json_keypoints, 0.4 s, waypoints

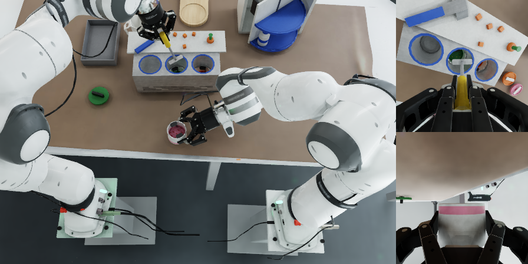R 216 63 60, -31 86 -40, -94 -33 2, 70. L 474 115 266, 4 -23 -97, 45 -86 23, 18. Camera -187 -27 1094, 37 1 -93, 6 -100 1
{"right": {"points": [253.0, -40.3, 107.5, 258.1, 78.2, 58.7, 172.9, 48.4, 60.9]}, "left": {"points": [469.6, 142.9, 382.6, 482.5, 98.5, 270.3, 465.4, 131.1, 261.8]}}

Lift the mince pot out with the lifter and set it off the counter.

{"right": {"points": [249.2, -39.3, 101.2, 236.6, 72.2, 51.9, 189.2, 55.6, 52.0]}, "left": {"points": [459.9, 149.9, 383.4, 470.5, 109.5, 270.4, 461.4, 126.8, 265.2]}}
